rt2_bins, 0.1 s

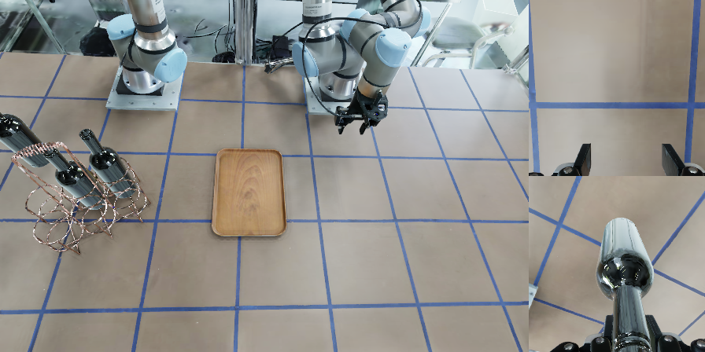R 371 -607 282, -32 -19 -93, 50 -86 0, 31. L 295 342 121, 0 0 -100, 1 -100 0, 64. Camera 872 11 825, -50 6 -86, 2 100 6

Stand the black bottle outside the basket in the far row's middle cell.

0 147 129 141 130 125 128 255 128 128 128 128 128 128 68
